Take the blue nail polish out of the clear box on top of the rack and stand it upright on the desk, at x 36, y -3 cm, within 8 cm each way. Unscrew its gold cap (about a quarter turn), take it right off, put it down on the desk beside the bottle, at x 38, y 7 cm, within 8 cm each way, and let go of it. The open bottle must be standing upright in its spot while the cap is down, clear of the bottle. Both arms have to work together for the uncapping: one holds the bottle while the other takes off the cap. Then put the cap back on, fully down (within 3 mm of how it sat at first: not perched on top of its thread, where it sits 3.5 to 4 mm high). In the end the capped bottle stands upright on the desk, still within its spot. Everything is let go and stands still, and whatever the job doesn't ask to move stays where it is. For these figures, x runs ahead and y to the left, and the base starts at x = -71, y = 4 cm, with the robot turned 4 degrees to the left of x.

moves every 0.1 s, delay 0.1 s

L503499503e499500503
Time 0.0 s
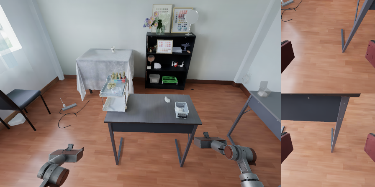C536 R602697392499567575600500502084e610658255 L393706377497566575600502502084e390660239 E500536

R504501499 L511498509499502497500e496499512
R504502499 L524493520498503494500e492498526
R502501499 L536487529496505492500e489495540
L545481535495507491500e487490552
L550475537493508490500e484485561
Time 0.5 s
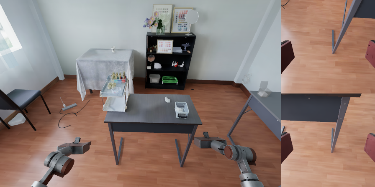C536 R602697392499566575600500502084e609658255 L407701387509568573600491497084e388658252 E500536

L551470535491509491500e482477568
L549466531489509493500e481468572
L543463524487509496500e480459574
L532459517485509500500e480450573
L518458509484508503500e479441569
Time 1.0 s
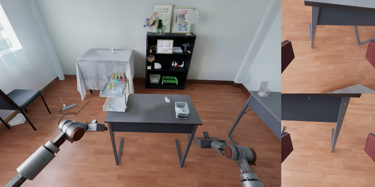C536 R602696392499566575600500502084e610658255 L434684402529579554596475485084e379642288 E500536

L504456503484505505500e479434562
L489454498483502508500e480429554
L476451494483500510500e481425546
L467449491485498510500e481425536
L461449488486496511500e482427527
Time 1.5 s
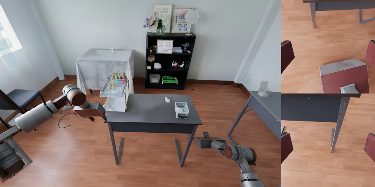C536 R602696392499566575600500502084e610658255 L432661401521595525597482487084e369607317 E500536

L458449486487494511500e485431519
L459450485488493509500e487438512
L463456485490493507500e488447506
L469463486492494506500e490457502
L477473489494495504500e493469500
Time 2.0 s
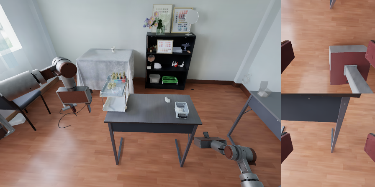C536 R602696392499566575600500502084e610658255 L413636393503600504600497500084e363575326 E500536

L486484493497497502500e495483499
L493495497e497495499
L497501499
L498502499
L498502499
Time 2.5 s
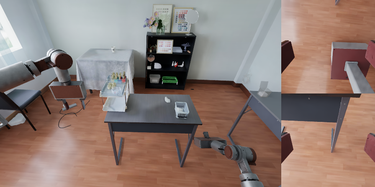C536 R602696392499566575600500502084e610658255 L408629391500600501600500505084e361567326 E500536

L498503499
L498503499
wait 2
R497502499e499500500
R485506496499499499500e496501499
R470512491497499498500e493502498
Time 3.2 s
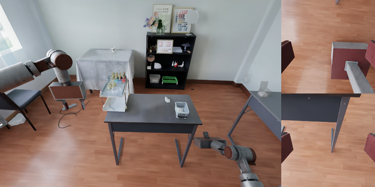C536 R601697392499567575600500502084e609658254 L408630391500600501600500505084e361567326 E500536

R456515486497499497500e489503497
R445516481497498496500e486503494
R437515477498498496500e483503494
R432511474500498495500e481503492
R427505472503497495500e480503492
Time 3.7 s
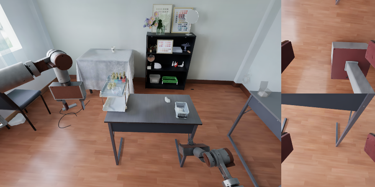C536 R575705382502570572600494503084e603660252 L408630391500600501600500505084e361567325 E500536

R425498470505497496500e481503491
R424491468508497497500e480502492
R425483468511497498500e481502492
R426475467513497500500e482501492
R429469466514496503500e483501493
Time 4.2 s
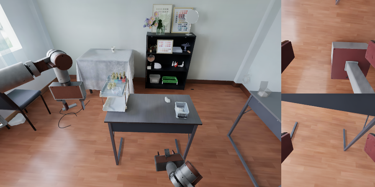C536 R536700366502559581599489505084e593661248 L408630391500600501600500505084e361567325 E500536

R433465466515495505500e485500493
R440465467514495506500e487500494
R448465470513495506500e488500496
R458470474511496506500e490500497
R470477479508497505500e493500498
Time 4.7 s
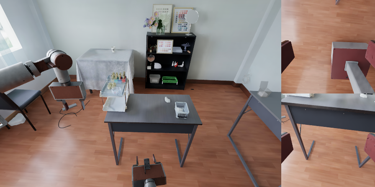C536 R505683350491536593599497511084e586661245 L408630391500600501600500505084e361567325 E500536

R483486487504498503500e496500498
R494495495e498500499
R498499499
hold
hold
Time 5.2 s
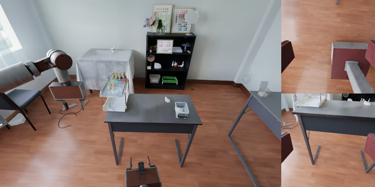C536 R499677345487531594599500513084e584661244 L408630391500600501600500505084e361567326 E500536

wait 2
B505498500
B509497500
B514495499
B517494500
B519493500
B519493500
B519493500
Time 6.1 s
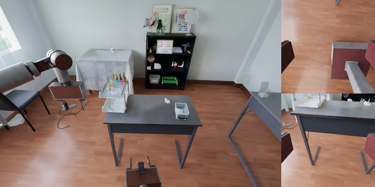C536 R499678345487531594599500513084e585661244 L408630390500600501600500505084e361568325 E500536

B519492500
B519492500
B519492500
B519492500
B519493500
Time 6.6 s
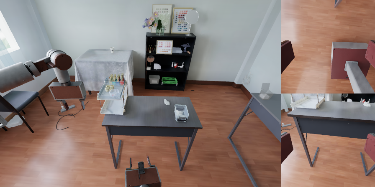C535 R498676347488531594599500512084e583659245 L407628393500600501600500504084e360566328 E500536

B519493500
B519493500
B519493500
B520492500
B520492500
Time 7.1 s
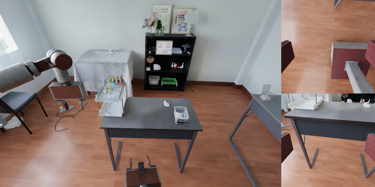C536 R503677346488531594599500512084e588660244 L413629393500600501600500504084e365567328 E500536

B520492500
B519492500
B519493500
B519493500
B519493500
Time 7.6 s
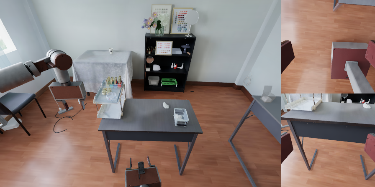C536 R499676347488531594599500513084e584659246 L408628394500600501600500504084e361566328 E500536

B519492500
B519492500
B519492500
B519493500
B519493500
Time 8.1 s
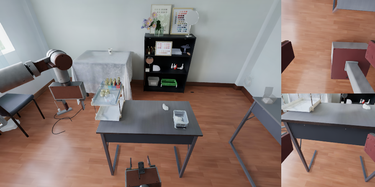C536 R499680351488531594599500513084e584663249 L408632397500600501600500504084e361570332 E500536

B519493500
B519492500
B519492500
B519492500
B520492500
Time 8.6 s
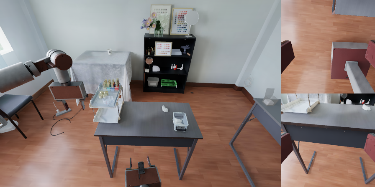C536 R500677348488531594599500513084e585660246 L409629394500600501600500504084e362567329 E500536

B520493500
B520493500
B519493500
B519492500
B519492500
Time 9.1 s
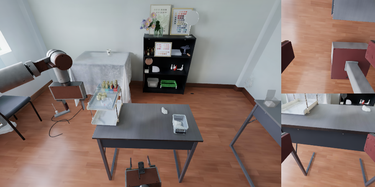C536 R498675345488531594599500513084e583658243 L408627391500600501600500504084e360565326 E500536

B519492500
B519492500
B519493500
B519493500
B519493500
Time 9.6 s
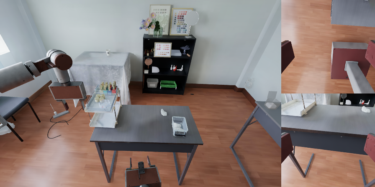C536 R497678342488531594599500512084e582661240 L407630388500600501600500504084e359568323 E500536

B519493500
B519492500
B519492500
B519492500
B519492500
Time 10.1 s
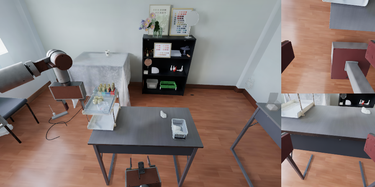C535 R499677349487531594599500514084e585660249 L408629395500600501600500505084e361567329 E500536

B520493500
B520493500
B520493500
B519492500
B519492500
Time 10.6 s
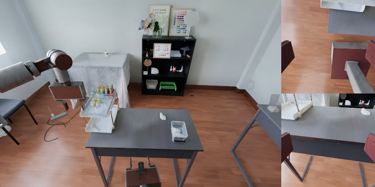C535 R499676347488531594599500513084e584659246 L408628394500600501600500504084e361566328 E500536

B519492500
B519493500
B519493500
B519493500
B519492500
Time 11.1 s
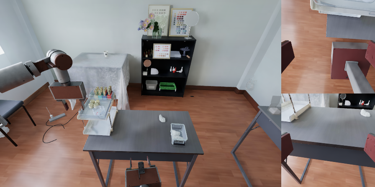C534 R499671349487531594599500513084e585655248 L408624395500600501600500505084e361561329 E500536

B519492500
B519492500
B519492500
B519493500
B519493500
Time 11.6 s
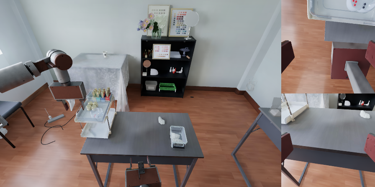C535 R499680346487531594599500513084e584663245 L408632392500600501600500505084e361570326 E500536

B519493500
B520493500
B520492500
B520492500
B519492500
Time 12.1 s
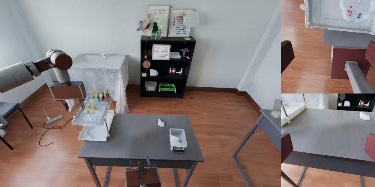C535 R499675347488531594599500513084e585658246 L408627393500600501600500505084e361565328 E500536

B519492500
B519493500
B519493500
B519493500
B519492500
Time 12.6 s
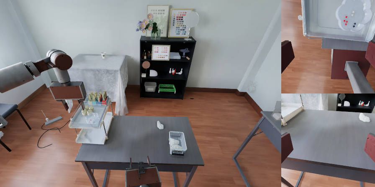C535 R499673348488531594599500512084e584656247 L409625395500600501600500504084e361563330 E500536

B519492500
B519492500
B519492500
B519493500
B519493500
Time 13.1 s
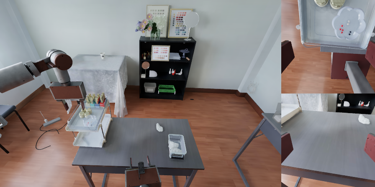C535 R500673348489531594599500511084e584656245 L410625395500600501600500503084e362563331 E500536

B519493500
B519493500
B519492500
B519492500
B519492500
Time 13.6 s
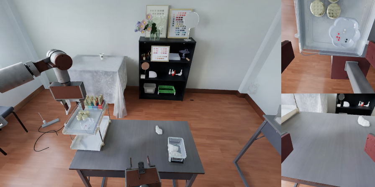C535 R499675347489531594599500512084e583658245 L409627395500600501600500503084e361565330 E500536

B520492500
B520493500
B520493500
B519493500
B519492500
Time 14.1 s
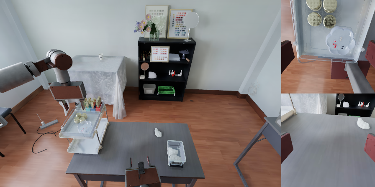C536 R497677344488531594599500512084e582660243 L407629391500600501600500504084e359567326 E500536

B519492500
B519492500
B519493500
B519493500
B519493500
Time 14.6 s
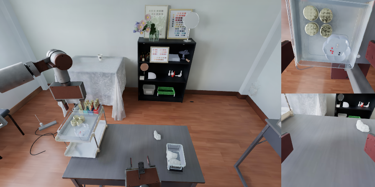C536 R496677347489531594599500512084e581660244 L406629394500600501600500503084e358567329 E500536

B519492500
B519492500
B519492500
B519492500
B519493500
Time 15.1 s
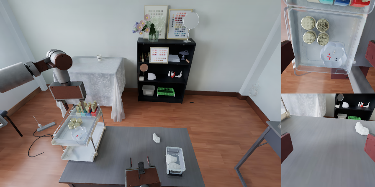C536 R499679345489531594599500512084e583662243 L408631392500600501600500504084e360569327 E500536

B519493500
B519493500
B520493500
B520492500
B520492500
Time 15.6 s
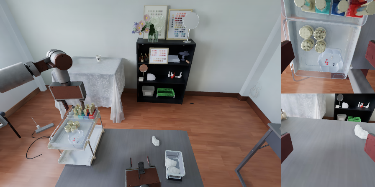C534 R498672349489531594599500512084e582655247 L408624396500600501600500504084e360562331 E500536

B519492500
B519492500
B519493500
B514494500
B510496500
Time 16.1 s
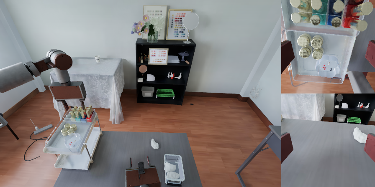C535 R499676347488531594599500513084e585660245 L409629393500600501600500505084e361566327 E500536

B505497500
hold
hold
E515612
E515612
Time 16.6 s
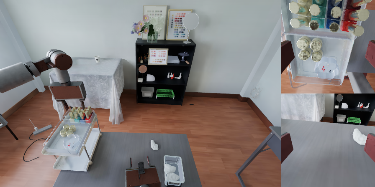C535 R493678347489531594599500512084e577661245 L402630394500600501600500504084e354568329 E500538

E507570
E501519
hold
hold
R501503502500500500460 L501503500500503500460
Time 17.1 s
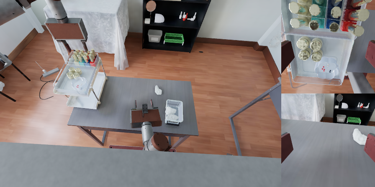C558 R500670344493531595600500508084e580653239 L412622395500600501600500499084e361561332 E503558

R501505505500500500460 L502507499500505500460
R501507507500500500478e495500492 L503511499500507500461e506521500
R501508508501500500495e493500490 L503513499500508500478e508527500
R501511507 L504515498499506500491
R501510508 L503514499500505500500
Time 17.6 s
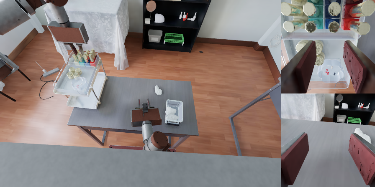C558 R501673347492530595600500508046e579653237 L412627394500600500599500488030e363567332 E503558

R501509509 L502513499500503500500e507522499
R501509509e495499498 L501513500e509527498
R501509509e494499496 L502515499
R501509508 L501514500
R500505505 L500508500e506516498
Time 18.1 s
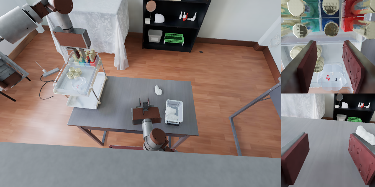C558 R501678351492530595600500508045e577653238 L413634394500600500599500485029e365576331 E503558

R500505504 L500504500e508516498
R501506506 L501505499
R501505506 L501504500
R501505505
R501506505e496499499
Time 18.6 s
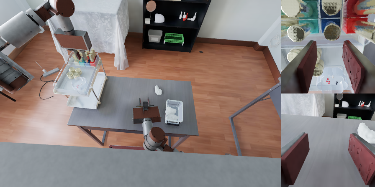C558 R501681354492530595600500508045e577653239 L413636394500600500599500485029e367581330 E503558

R500505505e496499498 Le504507499
R500503504 Le505508499
R500503503
R500504504
R501504504
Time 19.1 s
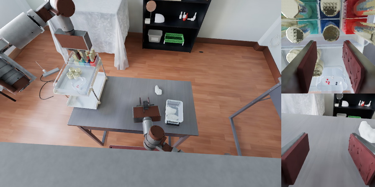C558 R502684356493531595600500508045e576652240 L413636395500600500599500485029e368582330 E503558

R501503503
R500503503
R500502502
R500501502 Le505508499
R500502502 Le505508499
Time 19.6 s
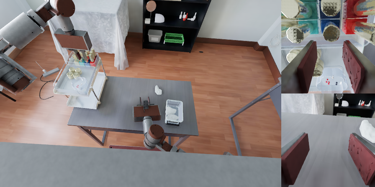C558 R502685358493530595600500507045e576652241 L413636395500600500599500485029e368583330 E503558

R500502502
R501502502
R501502502
R500502502
R500502502
